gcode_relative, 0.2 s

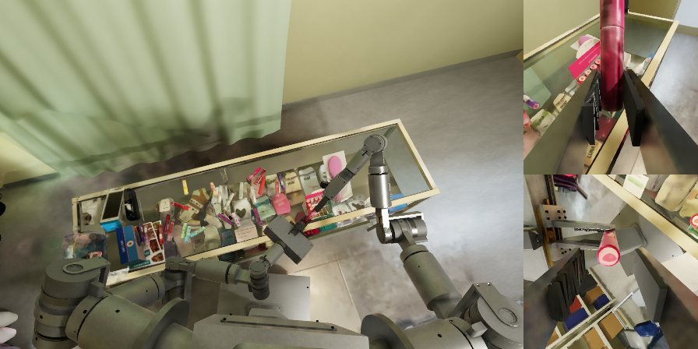R 400 -165 227, -55 45 -70, 54 -45 -71, 38. L 356 -121 178, 68 -58 -45, -64 -77 0, 15. Camera 79 51 1272, 38 1 -92, 7 -100 2

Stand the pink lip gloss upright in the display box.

T1 G91 G1 X0.0 Y0.0 Z0.0 A0.0 B0.0 C0.0 S34.8
T2 G91 G1 X3.3 Y-3.8 Z5.0 A0.0 B0.0 C0.0 S10.3
